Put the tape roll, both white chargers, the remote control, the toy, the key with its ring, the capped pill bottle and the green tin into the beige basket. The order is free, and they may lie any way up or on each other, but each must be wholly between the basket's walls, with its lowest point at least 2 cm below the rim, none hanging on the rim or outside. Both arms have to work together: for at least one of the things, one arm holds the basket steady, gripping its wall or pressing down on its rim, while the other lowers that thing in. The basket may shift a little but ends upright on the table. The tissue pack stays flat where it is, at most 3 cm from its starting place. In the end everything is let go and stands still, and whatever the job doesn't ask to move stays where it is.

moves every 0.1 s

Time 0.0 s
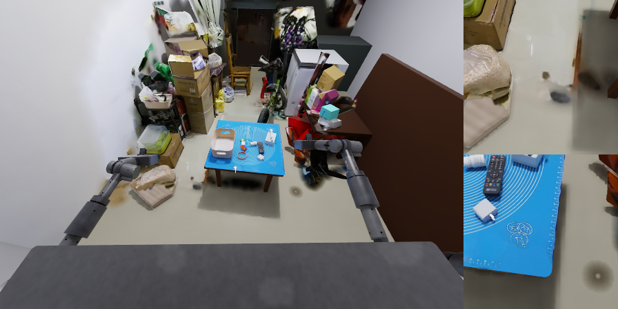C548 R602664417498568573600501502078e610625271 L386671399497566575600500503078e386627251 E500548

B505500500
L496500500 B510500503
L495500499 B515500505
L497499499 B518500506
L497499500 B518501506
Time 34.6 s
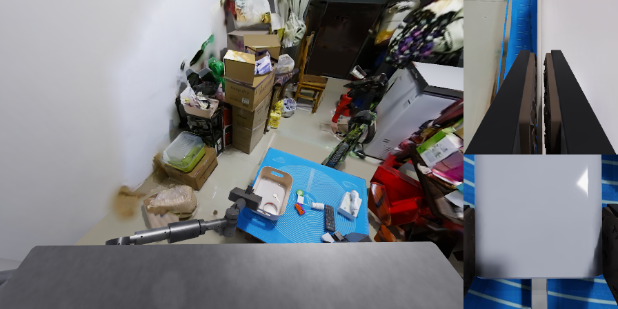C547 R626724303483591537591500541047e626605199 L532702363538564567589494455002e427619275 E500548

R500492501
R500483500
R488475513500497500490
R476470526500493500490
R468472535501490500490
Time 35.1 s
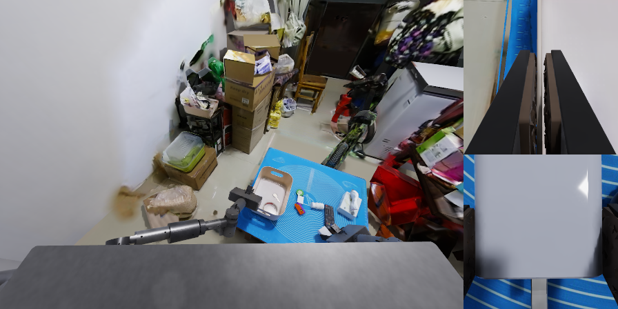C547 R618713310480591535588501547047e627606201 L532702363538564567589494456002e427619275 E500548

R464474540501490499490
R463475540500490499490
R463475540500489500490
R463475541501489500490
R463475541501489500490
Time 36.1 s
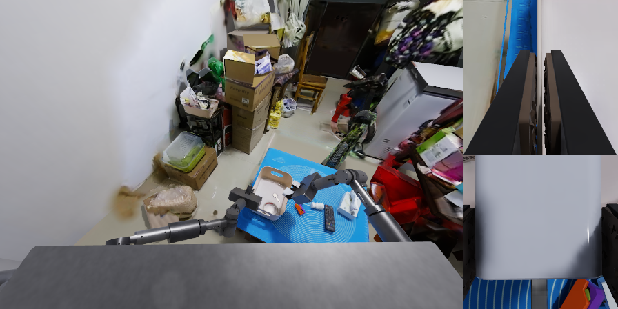C547 R579689351469591526565501576047e628623244 L532702363538564567589494456002e427619275 E500548

R459498546501489500490
R458502545501490500490
R458503545500490500490
R463503538500491501490
R468501534501492501490
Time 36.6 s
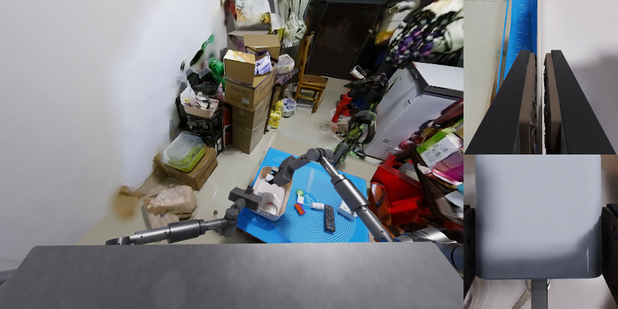C547 R557691375464591519548500588047e618622275 L532702363538564567589494455002e427619275 E500548

R478501523500495500490
R486500514500497500490
R494500507
R498499502
hold
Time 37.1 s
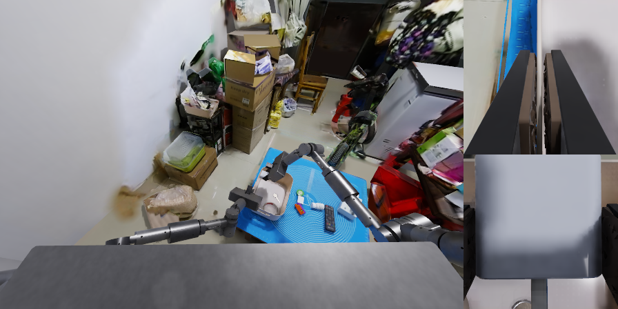C547 R552691380463591518544500590047e614620283 L532702363538564567589494455002e427619275 E500548

hold
R500512500
R500523500
R500543499
R500559500
R500553499
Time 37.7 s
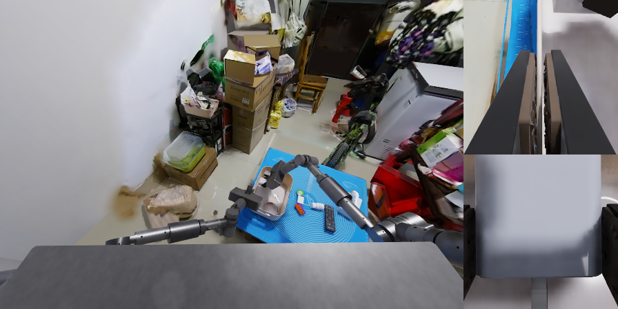C547 R553712380464592517544500590047e610621283 L532702363538564567589494455002e427619275 E500548

R499541499
R499527500
R499517501
R500510500500501500514
R499503500500500500514
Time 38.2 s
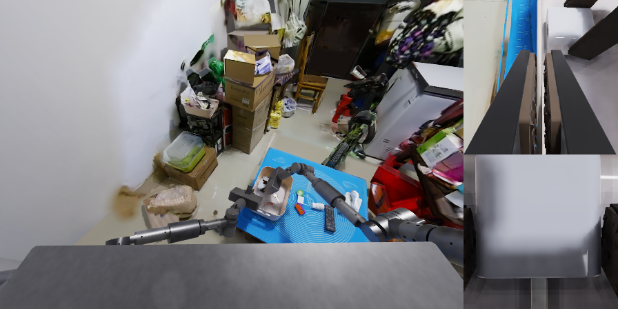C547 R552723380464592518544500590055e607620286 L532702363538564567589494455002e427619275 E500548

R500501500500500500511
hold
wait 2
R500491500
R501481499
R513466496498506499500
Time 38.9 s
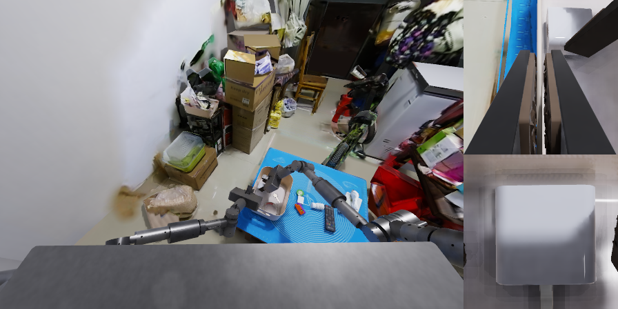C547 R551716379463591518546501589061e608621283 L532702363538564567589493455002e427619275 E500548

R525454492497512497500
R536455488496517496506
R542457487495521496506
R546468485493526496505
R547478485491531497500
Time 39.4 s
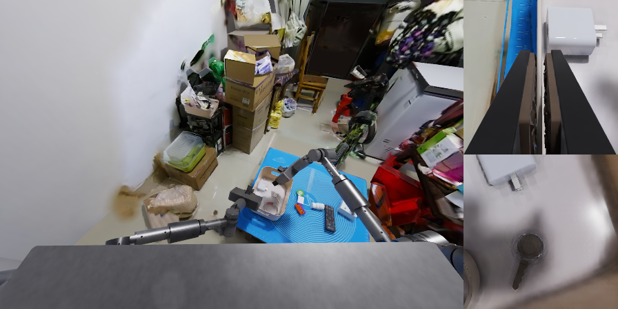C547 R572694373477595520578506562069e617623272 L532702363538564567589493455002e427619275 E500548

R542489485490532498500
R538497487490532499500
R537502487490533501500
R536505487490533502500
R537512486490533503506
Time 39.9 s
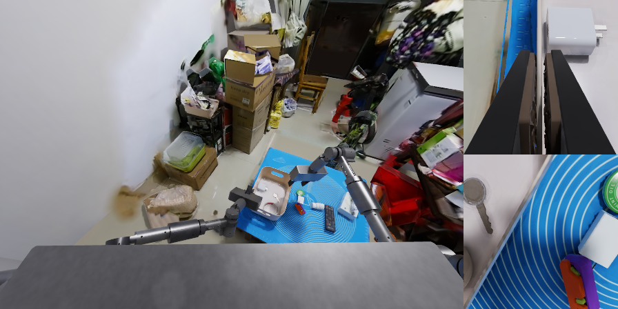C547 R594693367487598512599513501072e617624268 L532702363538564567589493455002e427619275 E500548

R538518485491533504506
R534527486493527504500
R529534489495521504500
R517527493497512503500
R508518496499505501500
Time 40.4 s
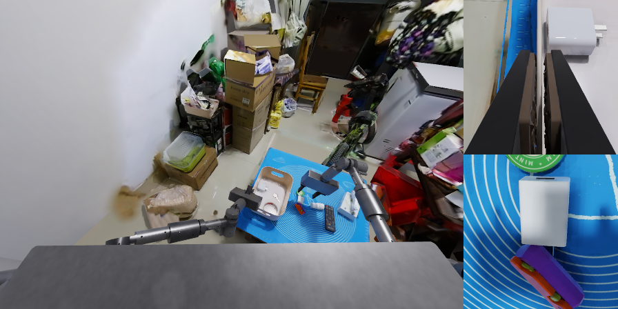C547 R609708360485599506591517461075e616624265 L532702363538564567589493455002e427619275 E500548

R504509498
R501502500
hold
hold
R497509495500499500491
R494517491500498500491
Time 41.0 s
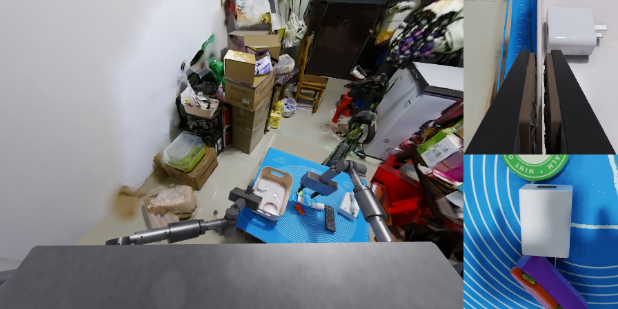C547 R608710360484598508591517461068e616624265 L532702363538564567589493455002e427619275 E500548

R492528492500499500489
R492537495500500500491
R494528498
R496517501
R498509501500499500460
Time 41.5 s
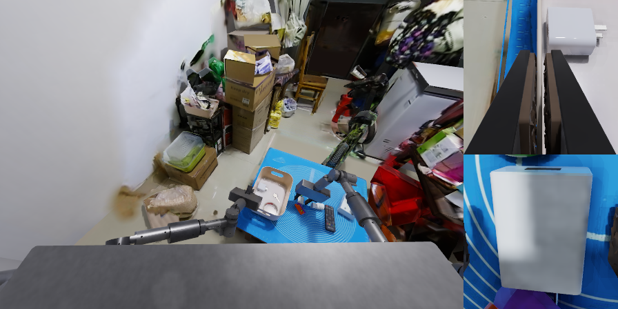C547 R606724358484599507591517462048e613624265 L532702363538564567589493455002e427619275 E500548

R499503501500499500460
R500501501500500500462
R500500500500500500465
R500500500500500500465
R500501500500500500465
R502490499
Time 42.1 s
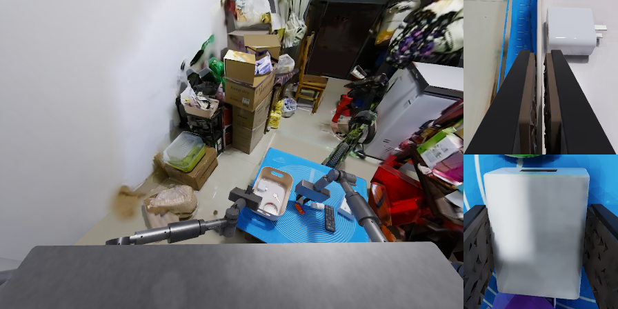C547 R605724358484599506591517462035e613624265 L532702363538564567589493455002e427619275 E500548

R504479499
R506465498500499500490
R506453497500497500490
R500445499500490498490
R494441501499484497490
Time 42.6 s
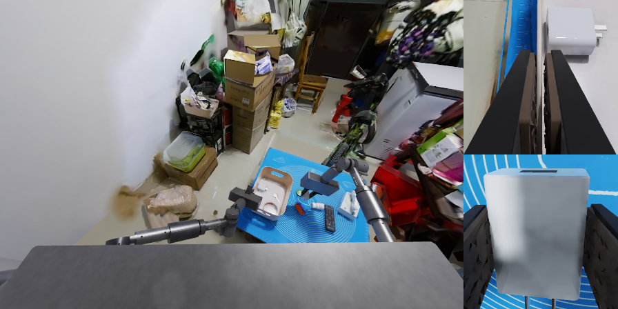C547 R606701356485599503595515472035e616624264 L532702363538564567589494455002e427619275 E500548

R469460506499474495490
R447480511500466494490
R437491513501465494490
R436497514501466494490
R441499512501469495490
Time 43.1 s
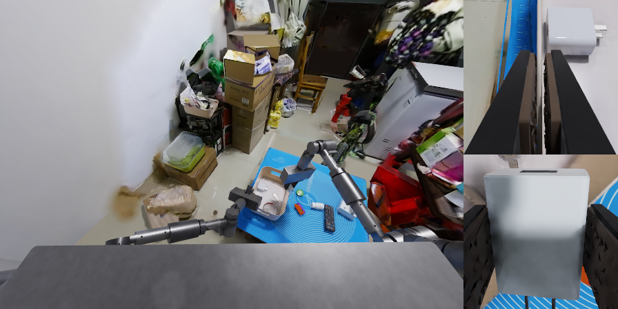C547 R578691362495600498594505532035e612622278 L532702363538564567589494456002e427619275 E500548

R446499512502472496490
R463500508502481497490
R478499505502489498490
R489500502501494499490
R498500500
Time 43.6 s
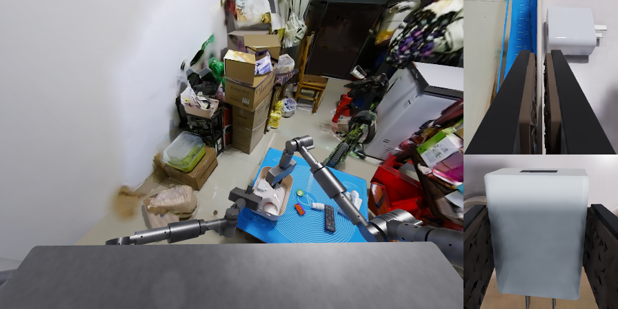C547 R563691365499600500583500556035e605620285 L532702363538564567589493455002e427619275 E500548

hold
hold
R500512500
R500523500
R500541500
R500557500
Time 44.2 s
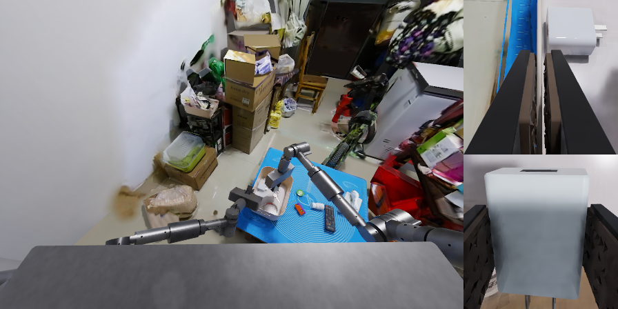C547 R564705366500600501583500556035e604620285 L532702363538564567589493455002e427619275 E500548

R500551499
R499540499
R499527500
R500518500
R500509500500500500514
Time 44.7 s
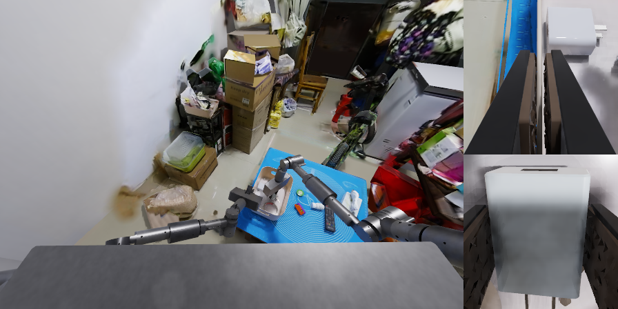C547 R564722365500600500583500556036e601620286 L532702363538564567589494455002e427619275 E500548

R499503500500500500513
R500502500499500500510
hold
hold
hold
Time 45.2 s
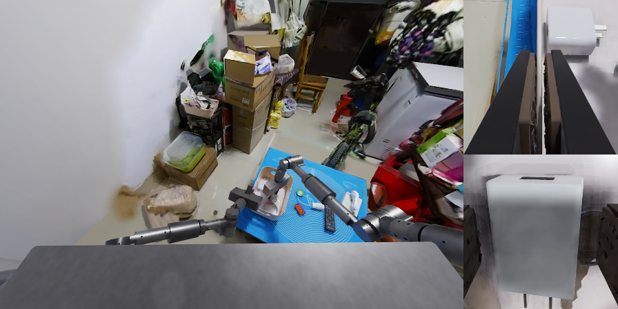C547 R564722365500600500583500556048e601620287 L532702363538564567589494455002e427619275 E500548

hold
R500491499
R500481499
R504464498501501501506
R509449496501502501506
R518448490502504501511
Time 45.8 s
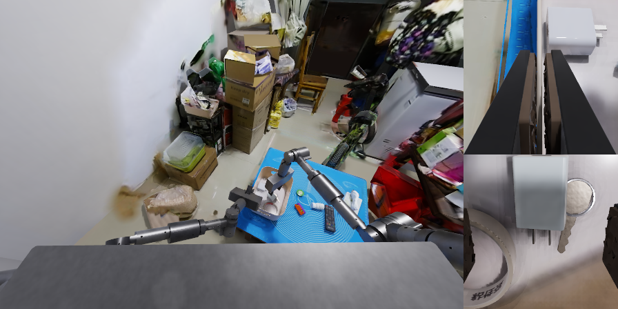C547 R565704363499600501584501555057e606622280 L532702363538564567589493455002e427619275 E500548

R524450487503506502509
R538470479506510503508
R551489472508513503506
R554507468507514503507
R553517470507514503505
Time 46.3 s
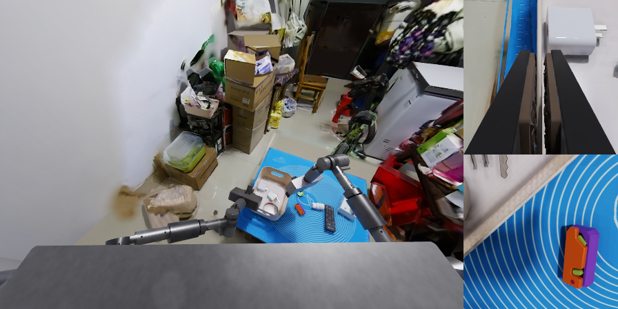C547 R588694352494599515593500536073e620625257 L532702363538564567589493455002e427619275 E500548

R541527476505510502500
R531534481504507501500
R517526489502504501500
R508518493
R503508498
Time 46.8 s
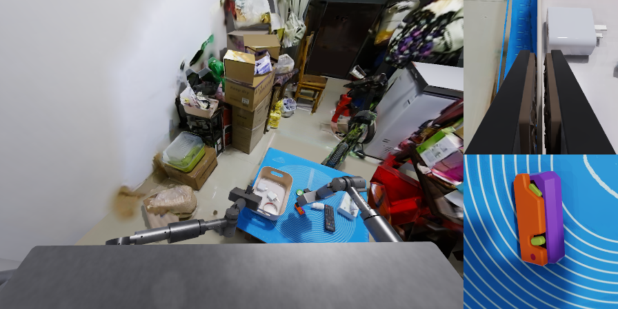C547 R600706345495598519596500527073e624623242 L532702363538564567589494456002e427619275 E500548

R500502500
hold
hold
R502510494500498500495
R504520488500496500495
R503533489500497500488
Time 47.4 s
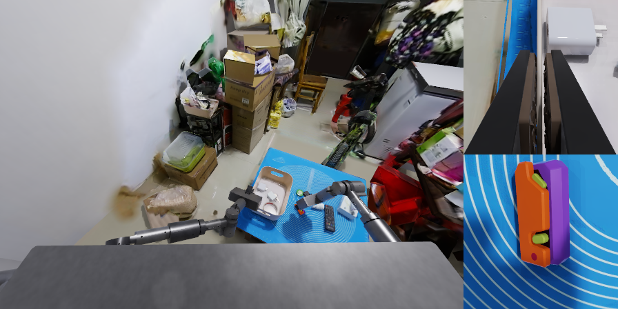C547 R601712343494598520595500531064e624623240 L532702363538564567589494455002e427619275 E500548

R501542495500497500489
R499533499
R499520502
R499509502500500500460
R499503501500500500460
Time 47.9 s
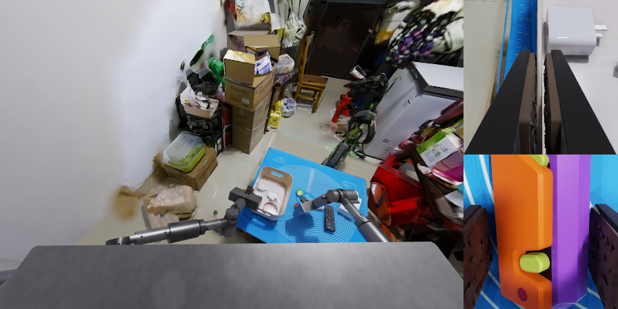C547 R601725342493598519595500532036e623623242 L532702363538564567589494455002e427619275 E500548

R499502501500500500461
R500501501500500500468
R500500500500500500468
R500500500500500500468
R500490500
R500479500
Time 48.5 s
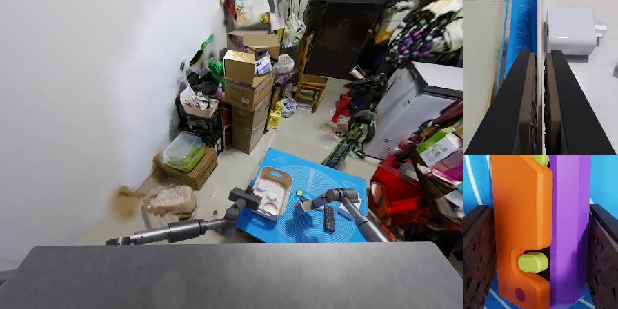C547 R601722342493598519594500533033e622624242 L532702363538564567589494456002e427619275 E500548

R495460507501511500490
R490445514501520500490
R485444520500525500490
R480445524500530500490
R473463533500533500490
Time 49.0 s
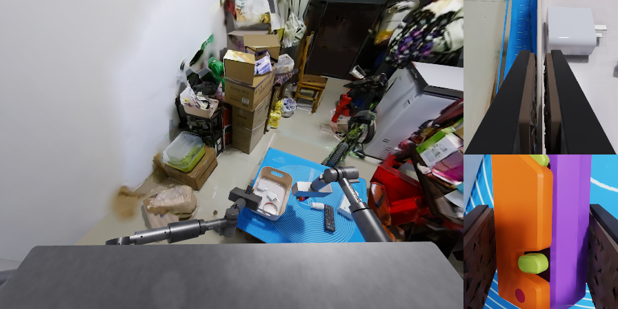C547 R595697350502598520600500494033e613625246 L532702363538564567589494456002e427619275 E500548

R467482540500536500490
R462492544501536500490
R461496546501536500490
R464498541500532500490
R467497538500529500490
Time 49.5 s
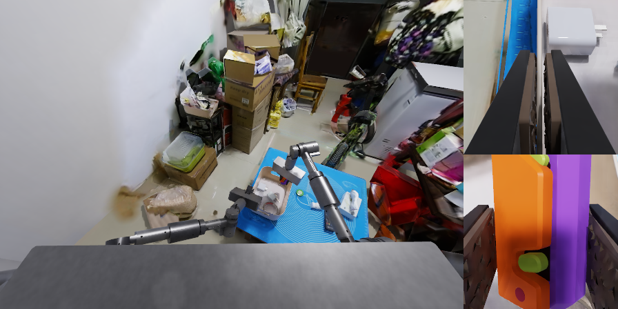C547 R576692374515598514568500427033e587622274 L532702363538564567589494456002e427619275 E500548

R478498526500520500490
R486498516500511500490
R494499508500505500490
R498500503
hold
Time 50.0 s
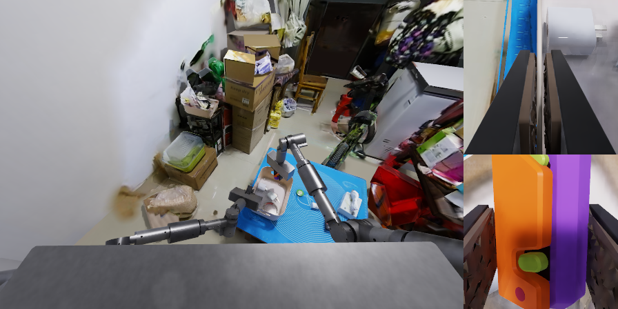C547 R570692379517598511556500417033e582617284 L532702363538564567589493455002e427619275 E500548

hold
R500511500
R500522500
R500541499
R501556500
R501550500
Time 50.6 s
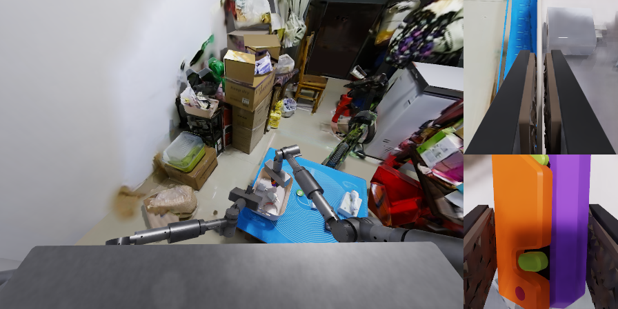C547 R569712378517598510556499417033e583617285 L532702363538564567589494455002e427619275 E500548

R500539501
R500526501
R501516501
R500509500501500500514
R500503501501500500514
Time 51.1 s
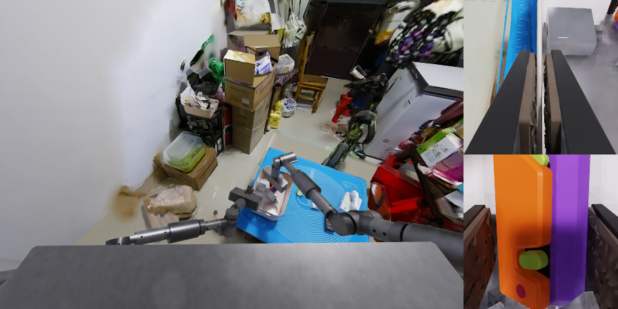C547 R569722379517598511556500417041e584616289 L532702363538564567589494455002e427619275 E500548

R500502499500500500510
hold
hold
hold
R501491500
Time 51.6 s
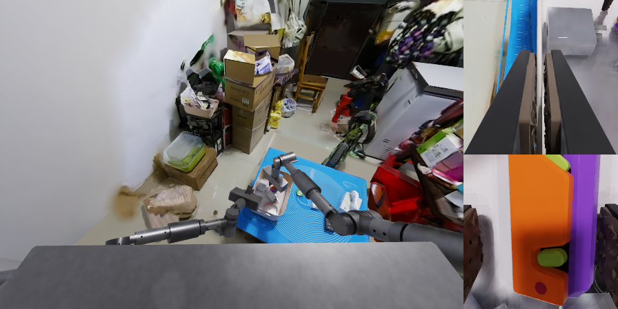C547 R569722379517598512556500417046e584616289 L532702363538564567589494455002e427619275 E500548

R501481500
R504464498500496500500
R508449495500493499500
R516446491501488499510
R520446489501483499510
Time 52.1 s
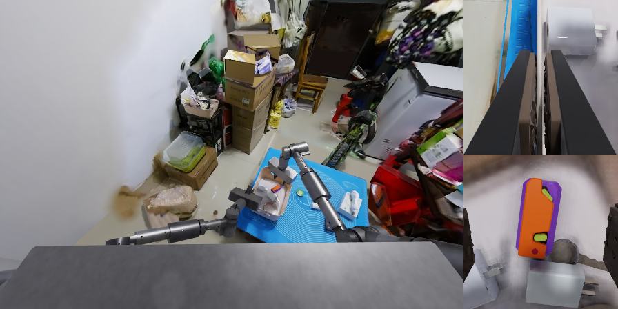C547 R575698377516598515569500427055e587620278 L532702363538564567589493455002e427619275 E500548

R527461484501475499508
R532475482502467499506
R534490482503467498505
R533501482503467498500
R532509482503466499500
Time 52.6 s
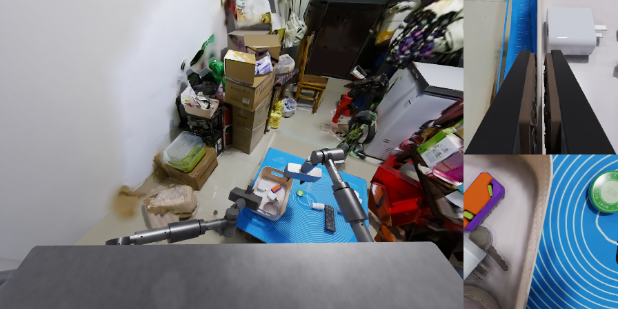C547 R591689369505596527598500482065e606625260 L532702363538564567589493455002e427619275 E500548

R532514482503466499500
R532515482503467500505
R531516482502466501505
R531516482502466501500
R531515483503467501500
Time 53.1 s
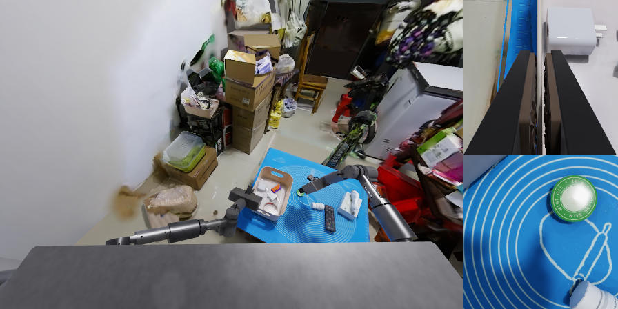C547 R606695360484594530588500548069e631621249 L532702363538564567589493455002e427619275 E500548

R531515482502467501500
R531514482502466502500
R532514482502466503506
R531514482501467503506
R527512484501471502500
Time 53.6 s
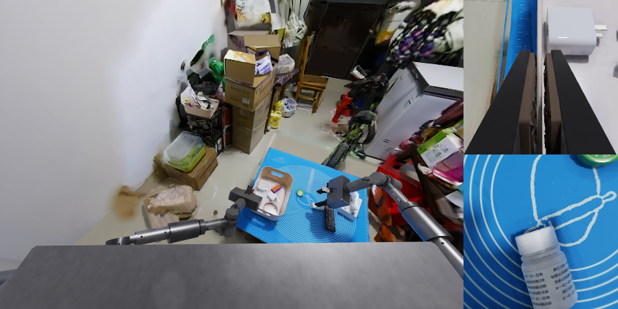C547 R621703351466592517545500589075e648614249 L532702363538564567589493455002e427619275 E500548

R523510487501475502500
R516507492500483502500
R510504496500490501500
R504502498500495500500
hold
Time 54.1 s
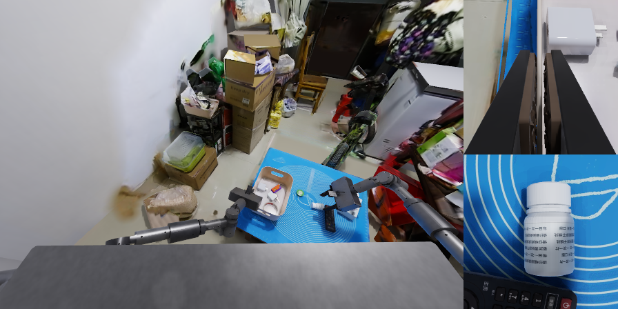C547 R629707346460591507517500598075e653611255 L532702363538564567589493455002e427619275 E500548

hold
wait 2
R504510501500500500494
R509521502500500500494
R503532503500500500489
R495540504500500500490
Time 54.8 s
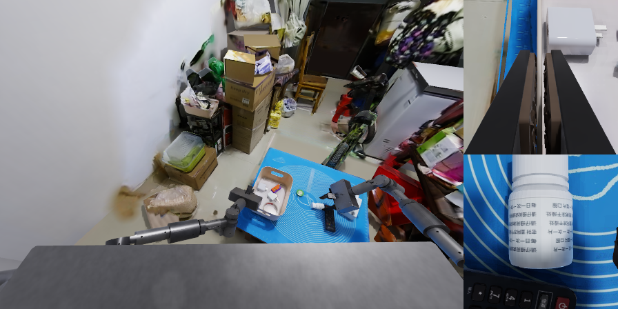C547 R631714347460592507517500598062e651612258 L532702363538564567589494455002e427619275 E500548

R491529503
R492517502
R496509501500500500460
R498504501500500500460
R499501500500500500460
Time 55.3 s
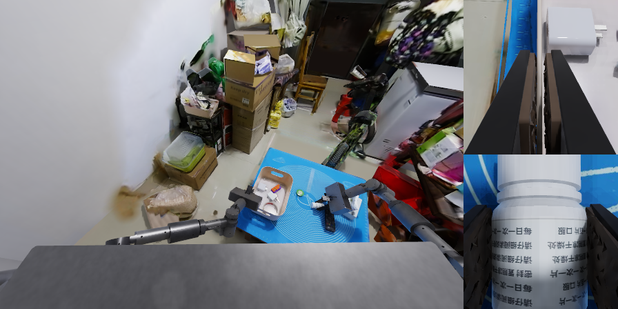C547 R628723348460591507517500598034e647614262 L532702363538564567589494455002e427619275 E500548

R500501500500500500466
R500501500500500500466
R499500500500500500466
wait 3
R500491500
R499481500
R483470504
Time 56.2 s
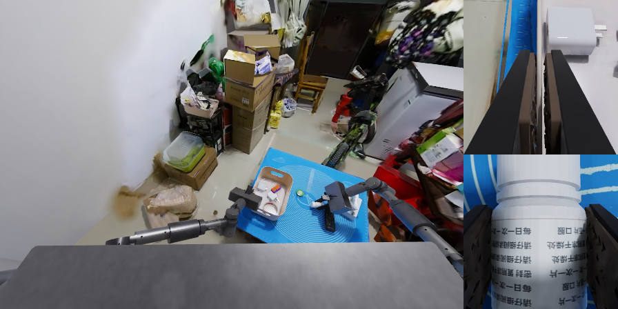C547 R626718348460592506518501598034e647614260 L532702363538564567589494455002e427619275 E500548

R467462506
R458461507
R453462508
R450464508
R450465509
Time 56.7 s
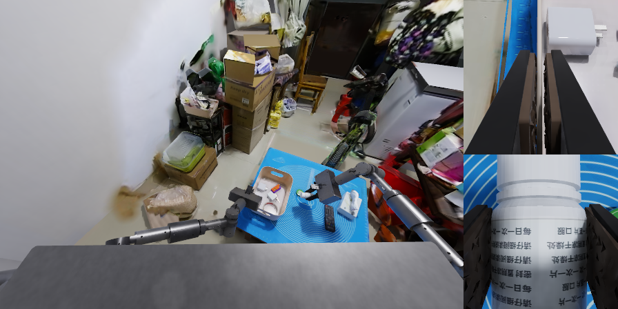C547 R606699352461592507518501598034e646615258 L532702363538564567589494455002e427619275 E500548

R446474510501500500490
R442483510
R439492510
R438498511
R437499511500500501490
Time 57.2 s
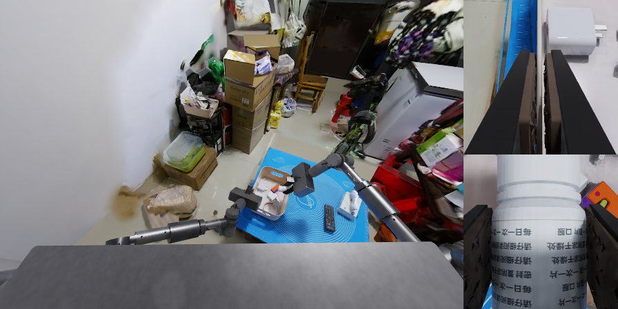C547 R571691358460591507519500598034e633620267 L532702363538564567589494455002e427619275 E500548

R437498512
R444499510
R451499509
R466500506
R479500504500501500490
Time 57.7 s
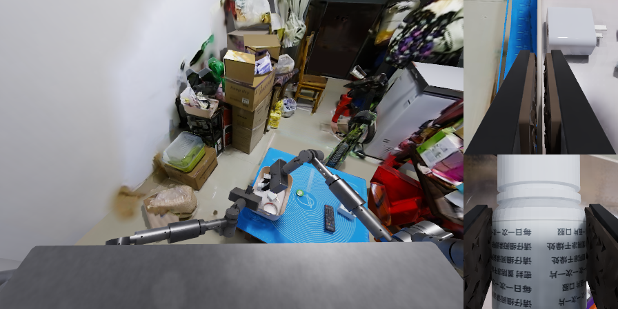C547 R545690362459591507519500598034e619622276 L532702363538564567589494455002e427619275 E500548

R491500502
R498500501
hold
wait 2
R500511500
R500522500
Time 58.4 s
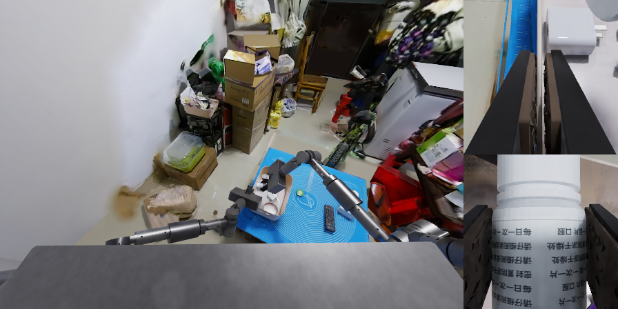C547 R545694363460591508520500598034e617622276 L532702363538564567589494455002e427619275 E500548

R499542499
R499559499
R500552499
R500541499
R499528500
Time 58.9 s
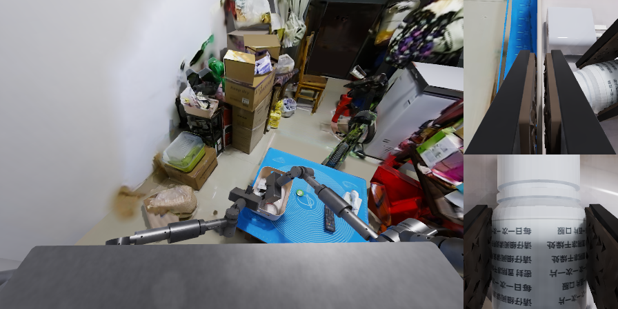C547 R546719362460592507519500598034e612623277 L532702363538564567589494455002e427619275 E500548

R498517501
R499509500500500500516
R499503500500500500516
R500501500500500500512
hold
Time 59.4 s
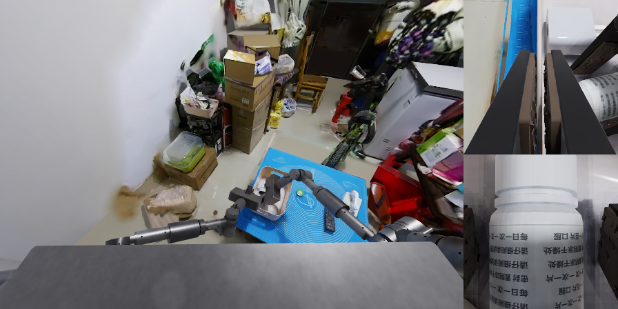C547 R545723362460592507520500598049e610623278 L532702363538564567589494455002e427619275 E500548

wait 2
R500490501
R501481501
R514467502500503499500
R527455504500506498500
R541458505500510497510
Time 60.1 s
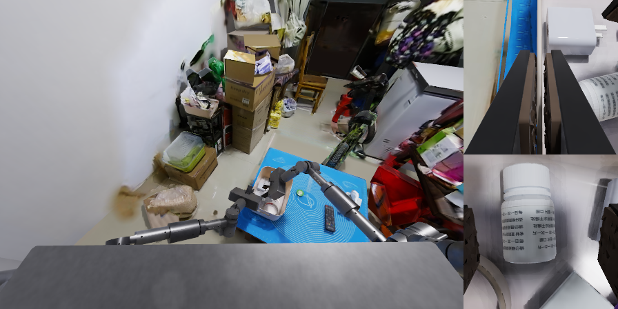C547 R551706363462592510526501597053e617623274 L532702363538564567589493455002e427619275 E500548

R548462507500513497510
R554469507499516496508
R559477507497519495506
R561485508497523494507
R564493508496526494505
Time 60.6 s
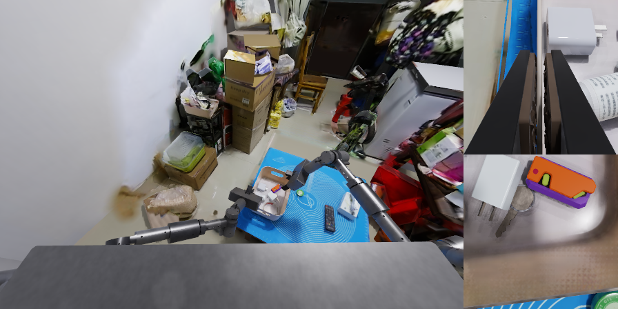C547 R578693368473595517556501583068e628621269 L532702363538564567589494455002e427619275 E500548

R562506507496525495506
R560516508496523495505
R548526506496517496500
R536532504497512498500
R522525502499507499500
